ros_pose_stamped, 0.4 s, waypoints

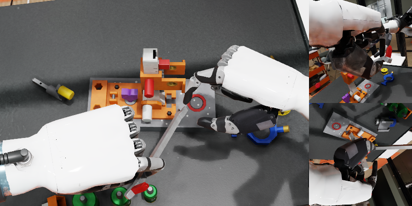R 305 -46 221, -4 78 -63, 67 48 56, 28, tips 11 81 183, 0 125 182, -11 82 116, -28 85 117, -46 87 119. L 221 32 244, -2 -52 -85, -8 85 -52, 8, tips 6 -90 180, -4 -116 177, -16 -83 118, -33 -83 117, -51 -87 118. Camera 94 36 769, 39 -5 -92, -14 -99 0
right_pose: {position: {x: 0.3054, y: -0.0463, z: 0.2206}, orientation: {x: -0.318, y: -0.844, z: -0.396, w: 0.173}}
right_gripper: {position: 0.0278}
right_thumb: {thumb_x: 0.0107, thumb_y: 0.0814, thumb_z: 0.1834}
right_index: {index_x: -0.0003, index_y: 0.1253, index_z: 0.1825}
right_middle: {middle_x: -0.0107, middle_y: 0.0824, middle_z: 0.1163}
right_ring: {ring_x: -0.0281, ring_y: 0.0848, ring_z: 0.1171}
right_little: {little_x: -0.0460, little_y: 0.0872, little_z: 0.1190}
left_pose: {position: {x: 0.2211, y: 0.0317, z: 0.2443}, orientation: {x: 0.036, y: -0.961, z: 0.272, w: 0.020}}
left_gripper: {position: 0.0080}
left_thumb: {thumb_x: 0.0059, thumb_y: -0.0900, thumb_z: 0.1802}
left_index: {index_x: -0.0040, index_y: -0.1162, index_z: 0.1766}
left_middle: {middle_x: -0.0156, middle_y: -0.0832, middle_z: 0.1176}
left_ring: {ring_x: -0.0330, ring_y: -0.0833, ring_z: 0.1168}
left_little: {little_x: -0.0508, little_y: -0.0871, little_z: 0.1180}

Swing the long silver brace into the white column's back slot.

right_pose: {position: {x: 0.3007, y: -0.0227, z: 0.1946}, orientation: {x: -0.312, y: -0.842, z: -0.394, w: 0.198}}
right_gripper: {position: 0.0251}
right_thumb: {thumb_x: 0.0107, thumb_y: 0.0813, thumb_z: 0.1834}
right_index: {index_x: -0.0003, index_y: 0.1254, index_z: 0.1825}
left_pose: {position: {x: 0.2191, y: 0.0288, z: 0.2472}, orientation: {x: 0.038, y: -0.958, z: 0.281, w: 0.027}}
left_gripper: {position: 0.0000}
left_thumb: {thumb_x: 0.0059, thumb_y: -0.0897, thumb_z: 0.1804}
left_index: {index_x: -0.0040, index_y: -0.1164, index_z: 0.1766}
